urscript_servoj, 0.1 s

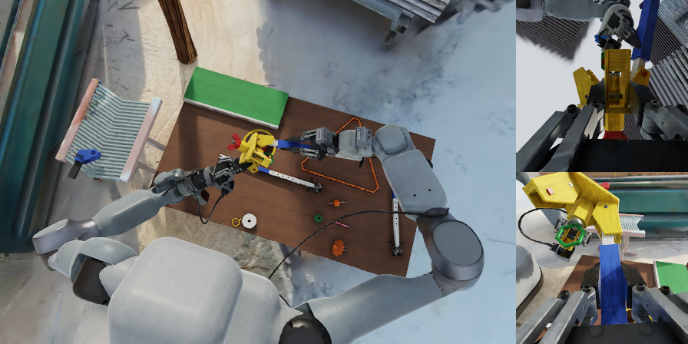R joints -145 -43 85 77 82 26 -69, 457 -56 504, -21 93 -31, 97 24 5, 21. L joints 66 -45 8 -101 100 21 -50, 379 25 504, 44 -76 48, 84 16 -52, 22. Camera 115 -83 1541, 23 7 -97, 30 -95 0
servoj([-2.5387, -0.7540, 1.4786, 1.3520, 1.4379, 0.4623, -1.1976]) # right
rq_move(202) # right
servoj([1.1520, -0.7908, 0.1363, -1.7620, 1.7441, 0.3701, -0.8705]) # left
rq_move(199) # left

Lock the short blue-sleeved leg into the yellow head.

servoj([-2.5563, -0.7920, 1.4941, 1.2893, 1.4525, 0.4870, -1.2565]) # right
rq_move(255) # right
servoj([1.1512, -0.7910, 0.1356, -1.7586, 1.7424, 0.3695, -0.8703]) # left
rq_move(255) # left
